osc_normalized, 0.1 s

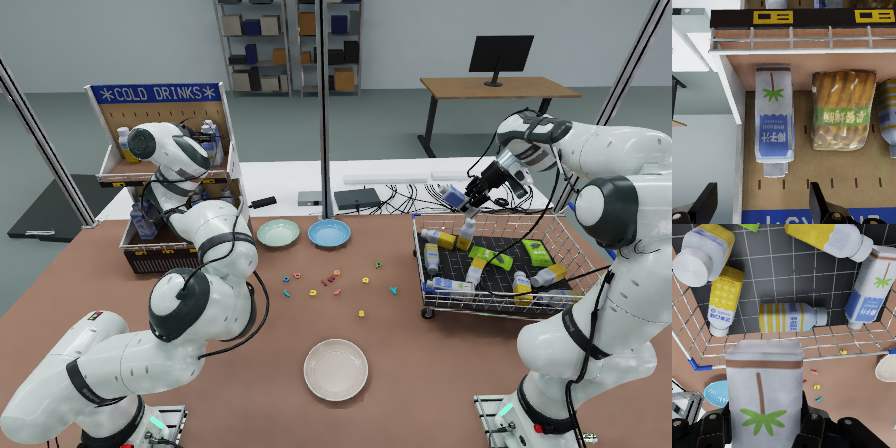R 547 -461 361, 7 53 -85, -98 21 5, 49. L 670 418 572, 93 1 -37, 0 100 3, 76. Camera -361 8 996, 79 -3 -61, -4 -100 0

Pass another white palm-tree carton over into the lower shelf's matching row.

[-0.031, 0.170, 0.073, 0.108, -0.013, 0.021, 0.76, -0.079, -0.139, 0.007, 0.013, 0.025, -0.141, -0.71]
